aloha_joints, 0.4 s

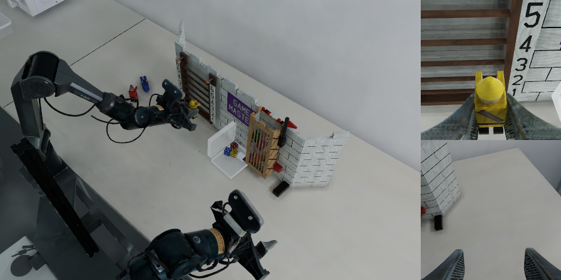R joints -11 32 -42 -3 52 4, 184 -356 293, 79 -21 -57, -27 -96 -1, 53. L joints -42 105 -51 -68 -34 42, 411 97 125, 87 -5 -49, -5 -100 1, 21. Camera -108 -512 1010, 43 43 -79, 70 -71 -1
[-0.738, 1.841, -0.885, -1.181, -0.595, 0.725, 0.22, -0.200, 0.552, -0.735, -0.053, 0.911, 0.062, 0.53]

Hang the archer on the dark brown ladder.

[-0.708, 1.870, -0.930, -1.173, -0.563, 0.752, 0.00, -0.200, 0.552, -0.735, -0.053, 0.911, 0.062, 0.53]
